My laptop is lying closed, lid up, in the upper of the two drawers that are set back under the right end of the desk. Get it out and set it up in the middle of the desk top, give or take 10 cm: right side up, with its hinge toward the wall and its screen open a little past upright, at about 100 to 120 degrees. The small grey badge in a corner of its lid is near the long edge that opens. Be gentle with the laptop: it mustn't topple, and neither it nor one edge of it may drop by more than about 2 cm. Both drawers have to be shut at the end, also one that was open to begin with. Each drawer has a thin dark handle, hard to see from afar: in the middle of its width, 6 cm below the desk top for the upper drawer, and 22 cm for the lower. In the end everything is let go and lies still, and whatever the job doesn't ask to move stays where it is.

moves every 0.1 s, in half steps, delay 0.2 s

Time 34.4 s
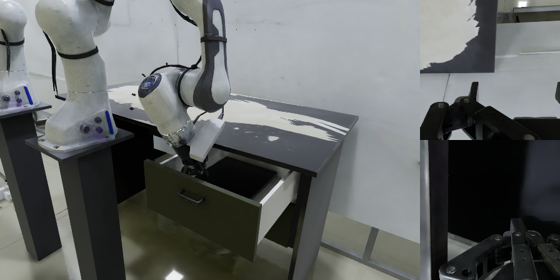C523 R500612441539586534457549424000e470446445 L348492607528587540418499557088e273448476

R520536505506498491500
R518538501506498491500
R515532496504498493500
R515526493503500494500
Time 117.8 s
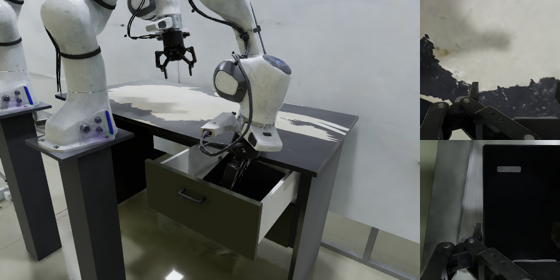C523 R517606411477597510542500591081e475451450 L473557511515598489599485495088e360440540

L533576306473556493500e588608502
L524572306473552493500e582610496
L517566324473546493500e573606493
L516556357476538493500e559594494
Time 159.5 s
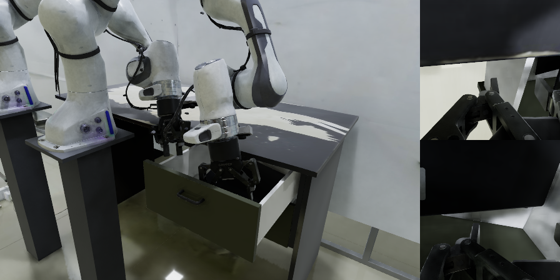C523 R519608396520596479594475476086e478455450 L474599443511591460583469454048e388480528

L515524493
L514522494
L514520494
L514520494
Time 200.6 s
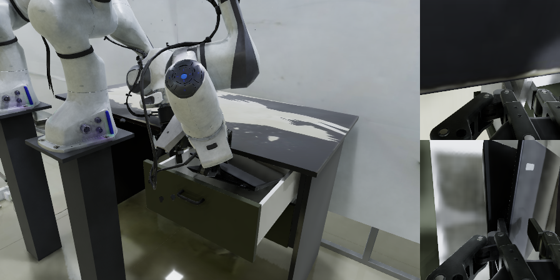C523 R511592417523578558545439565031e459440430 L477604442515591461582466454020e389484524

R503474548513496498500 L464498443496500504490
R503474548513496498500 L464498443496500504490
R503474548513496498500 L464498443496500504490
R503474548513496498500 L464498443496500504490
R503474548513496498500 L464498443496500504490
R503474548511496500500 L464498443496500504490
R503474548511496500500 L464498443496500504490
R502476547513496498500 L464498443496500504490
R502476547513496498500 L464498443496500504490
R501476545513496498495 L464498443496500504490
R499478544513496498495 L464498443496500504490
R499480541513496498493 L464498443496500504490
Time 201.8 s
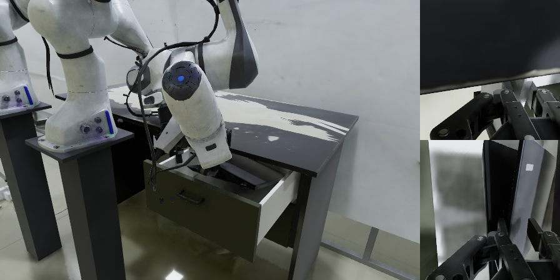C523 R511591417524577559544437564030e459440430 L477604442515591461582466454020e389484524

R499482544513496498500 L464498443496500504490
R499484541513496498494 L464498443496500504490
R499484541513496498500 L464498443496500504490
R498486540513498498494 L464498443496500504490
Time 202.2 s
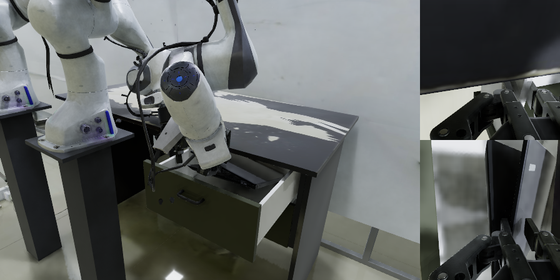C523 R511591417524577560543437564023e459440429 L477604442515591461582466454020e389484524

R498488540514498500500 L464498443496500504490
R498488540513496501491 L464498443496500504490
R499488541511496500494 L464498443496500504490
R502486541511496500494 L464498443496500504490
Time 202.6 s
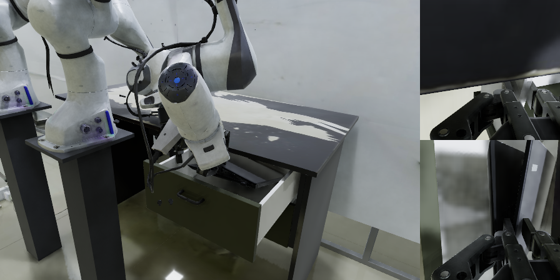C523 R510591416525576560543436563017e459440429 L477604442515591461582466454020e389484524

R501488540511496500495 L464498443496500504490
R501488540511496500495 L464498443496500504490
R501488540511496500495 L464498443496500504490
R501488540508496500490 L464498443496500504490
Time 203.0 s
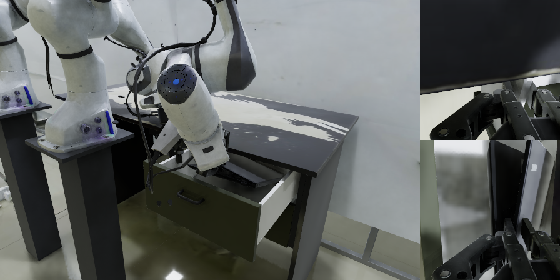C523 R510591417525575561543435563016e459441428 L477604442515591461582466454020e389484524

R501488540508496500490 L464498443496500504490
R501488540508494500490 L464498443496500504490
R501488540508494500490 L464498443496500504490
R501488540508494500490 L464498443496500504490
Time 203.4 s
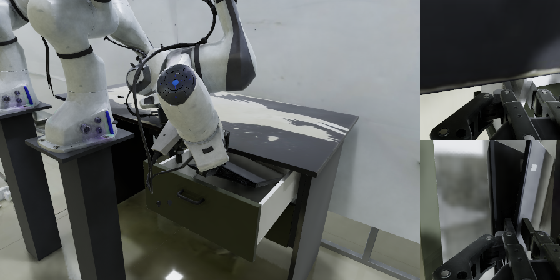C523 R510591417525575561543435562016e459441428 L477604442515591461582466454020e389484524

R501488540508494500490 L464498443496500504490
R501488540508494500490 L464498443496500504490
R501488540508494500490 L464498443496500504490
R501488540508494500490 L464498443496500504490
R501488540508494500490 L464498443496500504490
R501488540508494500490 L464498443496500504490
R501488540508494500490 L464498443496500504490
R501488540508494500490 L464498443496500504490
R501488540508494500490 L464498443496500504490
R501488540508494500490 L464498443496500504490
R501488540508494500490 L464498443496500504490
R501488540508494500490 L464498443496500504490
R501488540508494500490 L464498443496500504490
R501488540508494500490 L464498443496500504490
R501488540508494500490 L464498443496500504490
R501488540508494500490 L464498443496500504490
R499488535508496500490 L464498443496500504490
R498488531510498501490 L464498443496500504490
R493488524510500501490 L464498443496500504490
R492488517510502501490 L464498443496500504490
R489488509509504503490 L464498443496500504490
R487488502509506503490 L464498443496500504490
R486486495506508503490 L464498443496500504490
R484486487506508503490 L464498443496500504490
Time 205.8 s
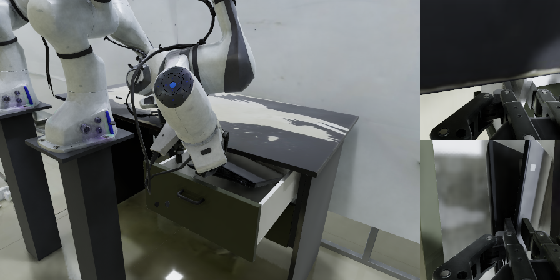C523 R510591417526574562544434560015e459441428 L477604442515591461582466454020e389484524

R484484482504510504490 L464498443496500504490
R484484476503510503490 L464498443496500504490
R487484476503510503490 L464498443496500504490
R486484475501510504490 L464498443496500504490
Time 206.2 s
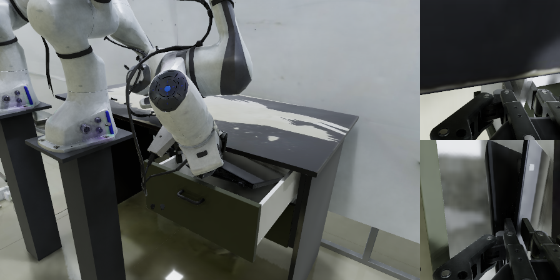C523 R509591416527573563546433558014e459441427 L477604442515591461582466454020e389484524

R487484473501510504490 L464498443496500504490
R488484475501510504490 L464498443496500504490
R490486479501510504490 L464498443496500504490
R493486485501508504490 L464498443496500504490
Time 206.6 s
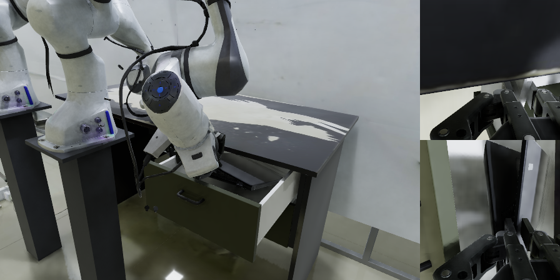C523 R507591414529573562547433557014e458441426 L477604442515591461582466454020e389484524

R494486489501506504490 L464498443496500504490
R496486490501506504490 L464498443496500504490
R496486490501506504490 L464498443496500504490
R496486490501506504490 L464498443496500504490
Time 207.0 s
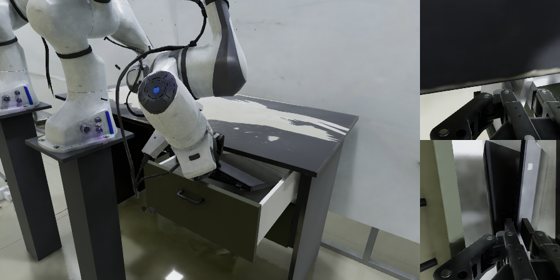C523 R507591413529573562548433556014e458441426 L477604442515591461582466454020e389484524

R496486493 L464498443496500504490
R499486496 L464498443496500504490
R500488500 L464498443496500504490
R501488501 L464498443496500504490
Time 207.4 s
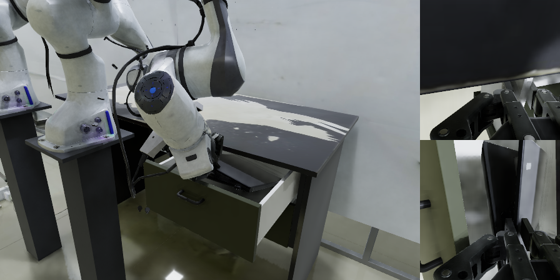C523 R506591411530573562550433554013e458441425 L477604442515591461582466454020e389484524

R500490503 L464498443496500504490
R497492503 L464498443496500504490
R496496504 L464498443496500504490
R494498506 L464498443496500504490
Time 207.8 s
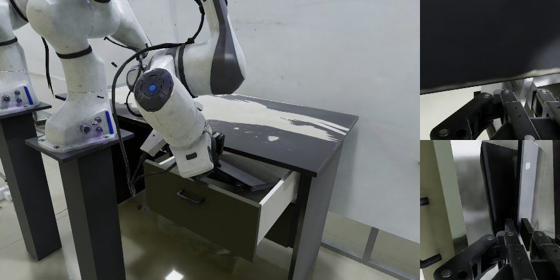C523 R507590411531573562551433554013e457441426 L477604442515591461582466454020e389484524

R494500506 L464498443496500504490
R494502506 L464498443496500504490
R494502506 L464498443496500504490
R494502506 L467498448496500504490
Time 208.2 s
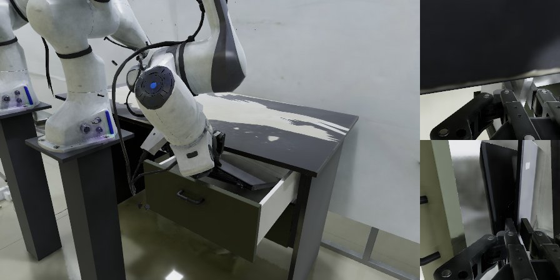C523 R507589411530573562551433554013e457440426 L477604442515591461582466454020e389484524

R494502506 L470498451496500504490
R494502506 L475500459496500504490
R494502506 L481500468496500504490
R494502506 L487500473496500504490
R494502506 L493500482496500504490
R494502506 L497500489496500504490
R496504504 L504500496496500504490
R497504503 L504500496496500504490
R499504501 L504500496496500504490
L504500496496500504520
L504500496496500504520
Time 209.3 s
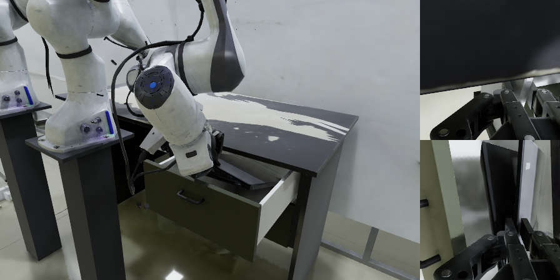C523 R506589411530573562551433554013e456440426 L477604442515591461582466454020e389485524

L504500496496498504520
L501502499497500503513
L496506507
L493504510
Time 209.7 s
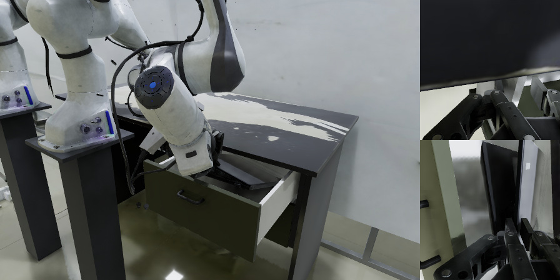C523 R506589411530573562551433554013e456440426 L478604440515590458583466456040e389486525

L493500510
L494496506
L494496503
L494496503
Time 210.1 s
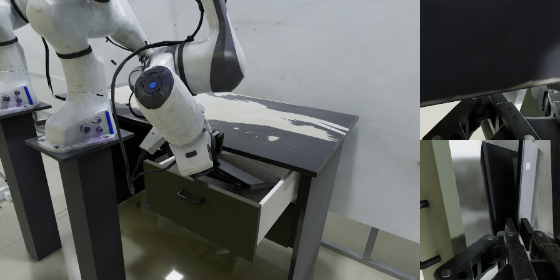C523 R506589411530573562551433554013e456440426 L478605441513590458583467455040e389487526

L496496504
L496496504
L494482509
L493470516
L489448526
L481432534
L474420547
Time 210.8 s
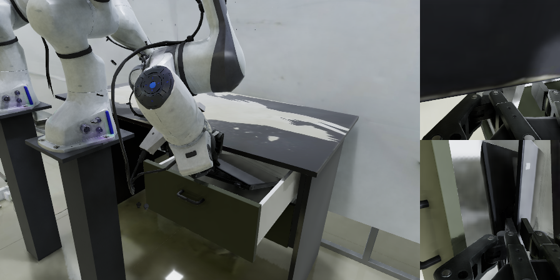C523 R506589411530573562551433554013e456440426 L479603441514590458583466455040e389486526

L467414554
L460408573
L453406586
L448404597
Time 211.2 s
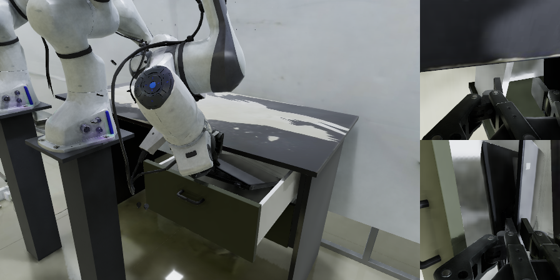C523 R506589411530573562551433554013e456440426 L478592446514589458582466455040e386477532

L446404604
L453432577
L462460547
L473486516
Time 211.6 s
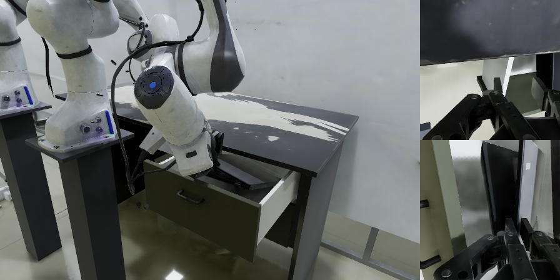C523 R506589411530573562551433554013e456440426 L475578459514589457582466455040e380466541

L482498499
L491498494
L499496499
L504494501
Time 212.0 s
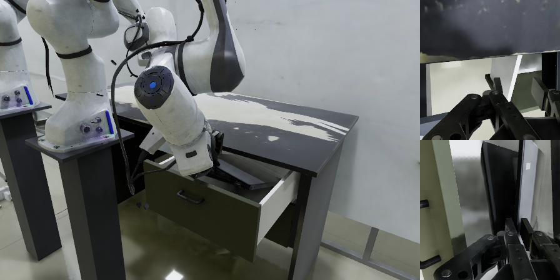C523 R506589411530573562551433554013e457440426 L471575463512590458583467454040e377461545

L506494503
L503496503
hold
hold
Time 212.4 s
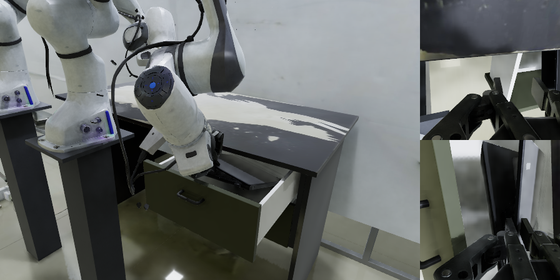C523 R506589411530573562551433554013e457440426 L470575463513590458583467454040e377460545

hold
L501504501
hold
hold
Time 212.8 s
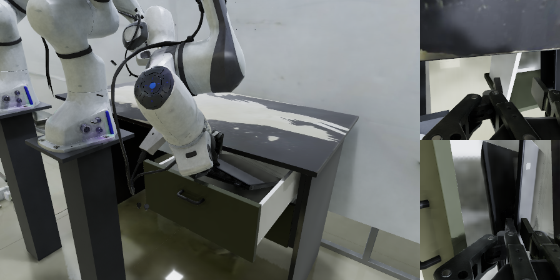C523 R506589411529573562551433554013e457440426 L470574463513590458582467454040e376460544

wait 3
L502498507501496501500e499496499
L503496528504492501500e492486500
L505490561510484504500e482472502
L503484600516476507500e467454502
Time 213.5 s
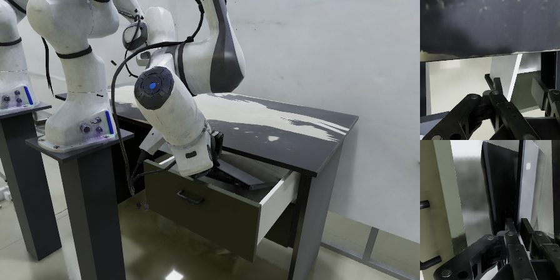C523 R506589411529573562551433554013e457440426 L471575463513590459583467455040e376459544

L496474639521466510500e452436503
L487462680526458511500e435418504
L473446717530446512500e417406503
L458432750531436514500e401396496
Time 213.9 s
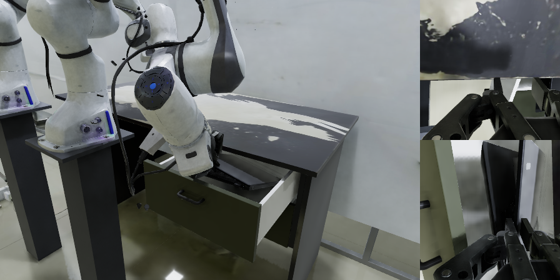C523 R506589411529573562551433554013e457440426 L474573477517593467589471464040e372454544

L439416772533426512500e385390486
L440436693524446510500e411420486
L424426699524440510500e401420476
L404412713521426507500e389422465
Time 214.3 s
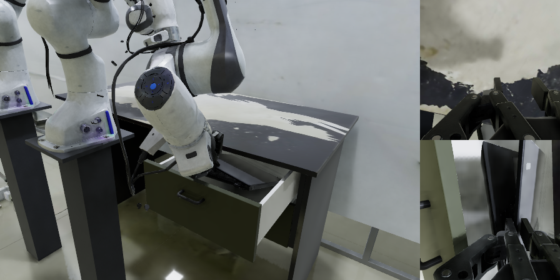C523 R506589411529573562551433554013e457440426 L472563515520597487597478492040e360441544

L379388756523406505500e369420454
L397412692517430503500e395440462
L371396696517424500500e380442448
L341386692514412494500e370450432
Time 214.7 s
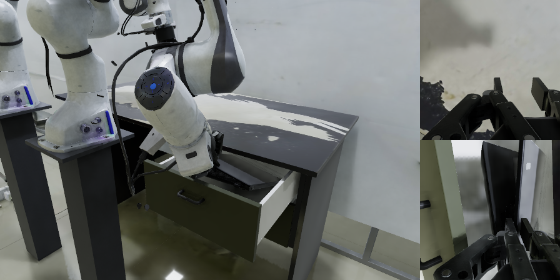C523 R506589411529573562551433554013e457440426 L462548549520598506593479529040e345430540

L372420640508432497500e402464446
L344402646510422493500e385470432
L315390644507408487500e373478415
L279376653505392480500e359488396
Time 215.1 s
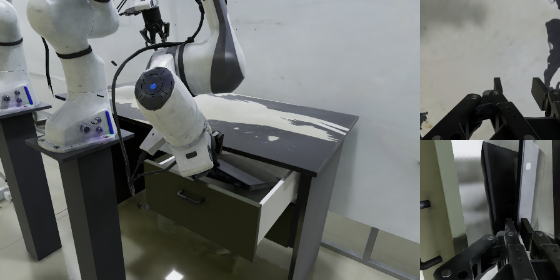C523 R506589411529573562551433554013e457440426 L442529582519596522570471565040e325422530

L323410607504422484500e390496415
L310412586503420480500e387508401
L301420564497414475500e387522393
L282420558495402468500e384536381
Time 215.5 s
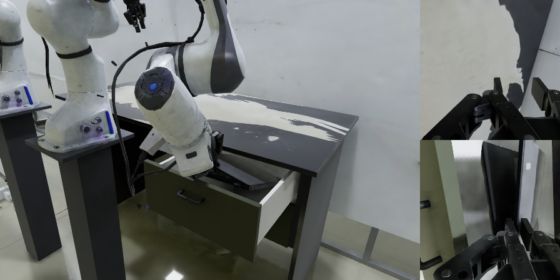C523 R506589411529573562551433554013e457440426 L417512602516593532531464588040e309421520

L270422544492400462500e381552370
L280434520492404459500e386568364
L301450496490412459500e401578367
L327466480490422459500e416586374
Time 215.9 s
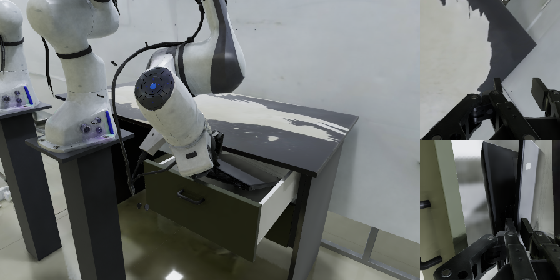C523 R506589411529573562551433554013e457440426 L387499613517591537477467592040e292425505

L354480472490432462500e433586388
L379490469490440465500e448584402
L402496469490450470500e462576416
L423500473491460477500e474566432
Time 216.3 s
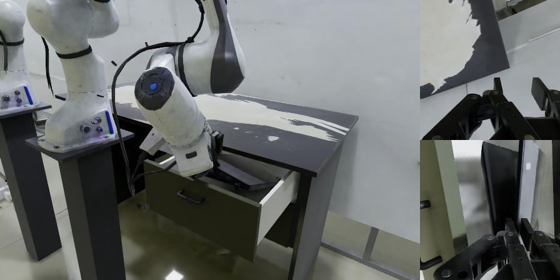C523 R506590411529573562551433554013e457440426 L361492612524589539436484575040e278437488

L442502480494470483500e485552446
L459502485497480492500e495534465
L472502492499488499500e503518477
L480502497499492504500
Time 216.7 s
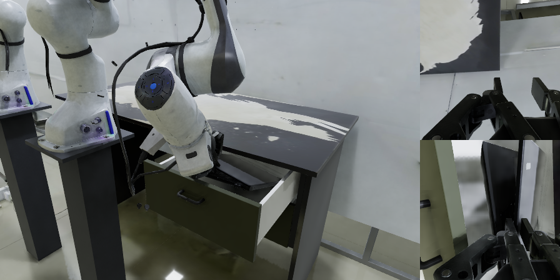C523 R506590411529573562551433554013e457440426 L351491608530587540421499561040e273446478

L484500502499496507500
L486500503499496507500
L486500503500498508500
L486500503500498508500
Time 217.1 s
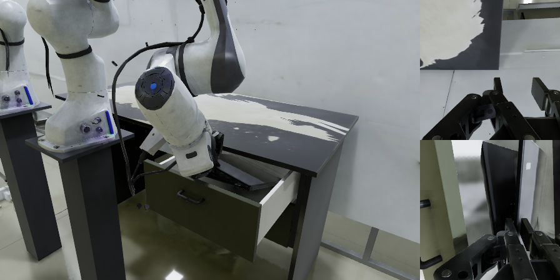C523 R506590411529573562551433554013e457440426 L350492607531586540419502558040e271449476

L487498504500498508500
L489496506502498507500
L492494506502500507500
L494494506
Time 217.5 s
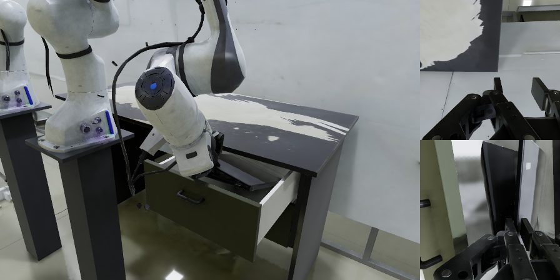C523 R506590411529573562551433554013e457440426 L349492607530587540418502558040e272449476

L497496506
L497498506
L497502506
L499502504
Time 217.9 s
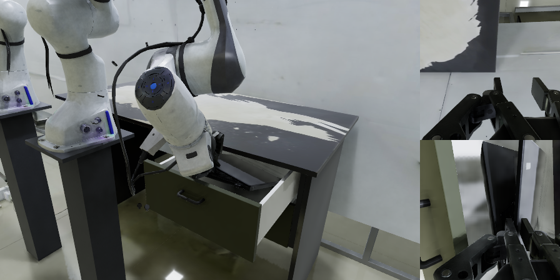C523 R506590411529573562551433554013e457440426 L348491607528587540418500557040e273449475

L501504504
L501502504
L501502504
L501502504
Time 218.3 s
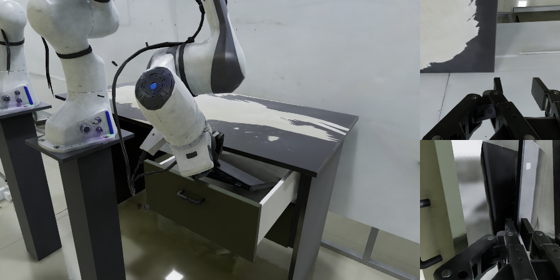C523 R506590411530573562551433554013e457440426 L348491607528587541418499557040e273449475

L503502503
hold
hold
hold
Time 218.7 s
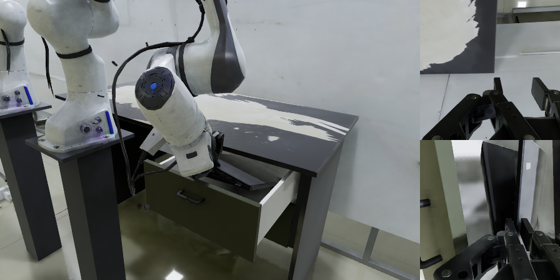C523 R506590411530573562551433554013e457440426 L348492607527587540418499558040e273448476

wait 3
R497494497
R497492494500500497490
R493486490
R488480486501502496490
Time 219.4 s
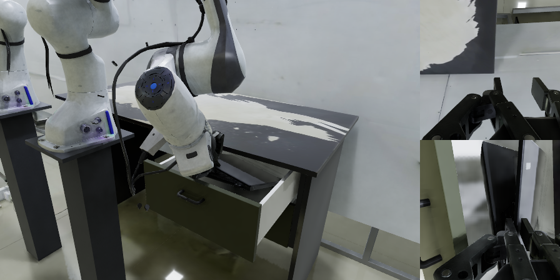C523 R506590411530573562551433554013e457440426 L348492607527588540418499558040e273448476

R484474482
R478468479501504496490
R474462478501506496490
R473456479501506496490
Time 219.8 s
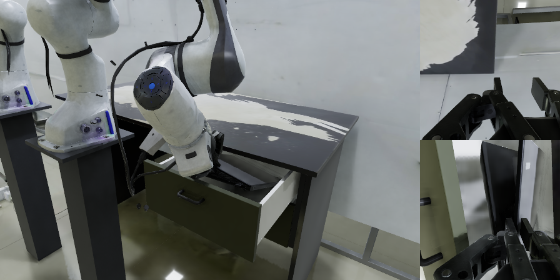C523 R506589410530573562551433554013e457440426 L348492607527588540418499558040e273448476

R470450479501506493490
R466446481501504493490
R460442484501504496490
R456438485501504496490
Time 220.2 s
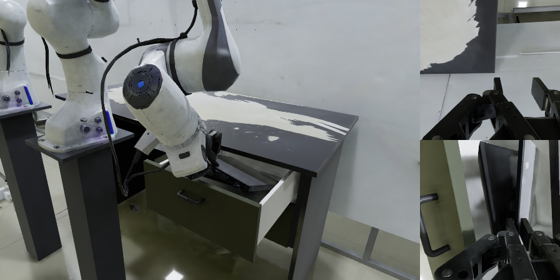C523 R505587407533572561552432551012e455439425 L348491607528587540418499558040e273448476

R452434489
R450430491500502497490
R450426494
R450424496499502499490
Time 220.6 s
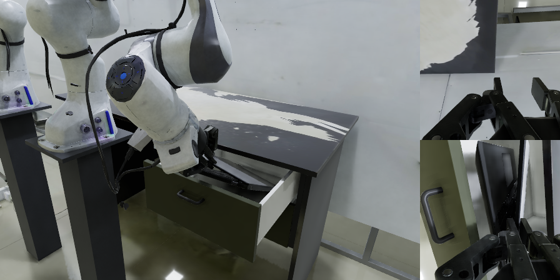C523 R504582402537571560552431549010e451437425 L348491607528587540418499558040e273448476

R455422501
R458420506497502500491
R463434512
R466450515
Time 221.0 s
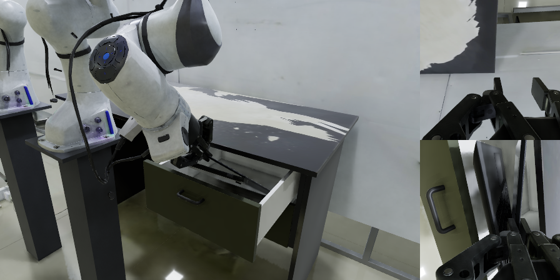C523 R501575399539571558553431549008e446433427 L348491607528587540418499558040e273448476

R468466516
R468476516
R469480515
R469480515
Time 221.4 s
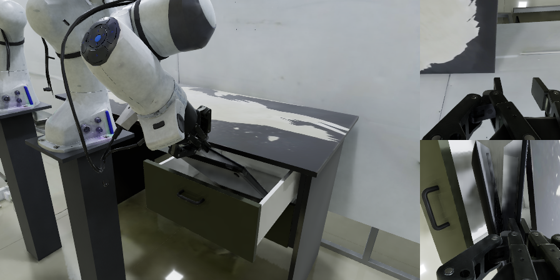C523 R500570399541571557553430548006e441430429 L348491607528587540418499558040e273448476

R470482513
R479484510
R490486507
R500490503
